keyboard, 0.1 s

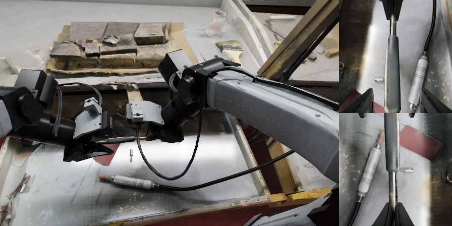R -7 431 230, -50 86 -8, -18 -1 98, 7. L -111 432 207, 72 68 15, 20 0 -98, 45. Camera 622, 8 81 58, 99 -10 0

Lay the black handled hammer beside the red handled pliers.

R> x7
